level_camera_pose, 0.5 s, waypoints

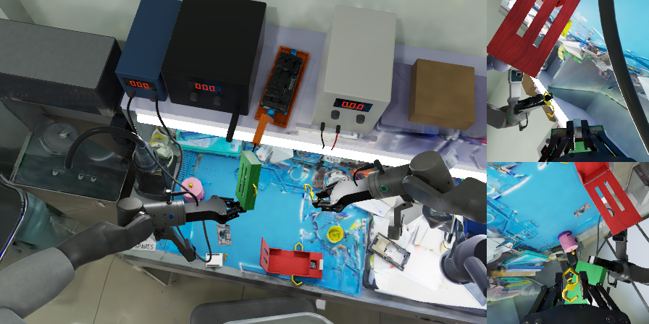R 173 912 269, -71 71 3, -40 -37 -84, 22. L -2 947 261, 95 25 18, -30 62 72, 10. Camera 1163, 0 93 37, 100 0 0
R543728317429571503460463416022 L499737315595525518470562572010

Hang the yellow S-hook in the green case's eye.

R533726320407536502477444421012 L502725315580505560463583541000
